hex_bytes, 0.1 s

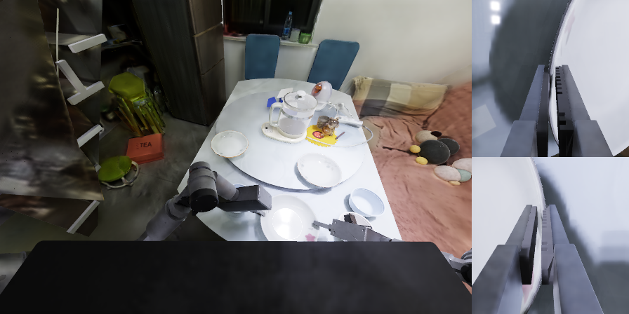R 278 557 173, -43 74 51, 84 54 -8, 4. L 90 559 207, 56 83 -1, 82 -55 -17, 4. Base. Head 0 50. Camera 622, 0 77 64, 100 0 0

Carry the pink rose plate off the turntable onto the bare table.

7D182D824800800800FFF7E27E383E800800800FFF800800800800800
